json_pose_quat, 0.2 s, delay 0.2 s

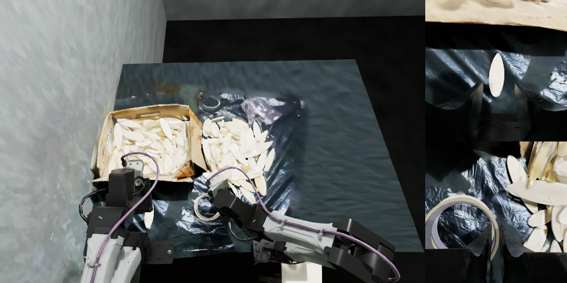R 174 -17 44, 62 47 -62, 62 -78 3, 10. L 151 227 108, 53 1 -85, 4 -100 1, 41. Camera -48 -10 918, 45 1 -89, -1 -100 -1
{"right": {"position": [0.174, -0.017, 0.044], "rotation": [0.132, -0.848, -0.303, -0.414], "gripper": 0.010}, "left": {"position": [0.151, 0.227, 0.108], "rotation": [0.001, -0.961, -0.021, -0.275], "gripper": 0.041}}

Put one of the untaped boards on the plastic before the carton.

{"right": {"position": [0.177, -0.010, 0.044], "rotation": [0.143, -0.846, -0.294, -0.422], "gripper": 0.000}, "left": {"position": [0.180, 0.220, 0.148], "rotation": [0.033, -0.964, -0.071, -0.256]}}
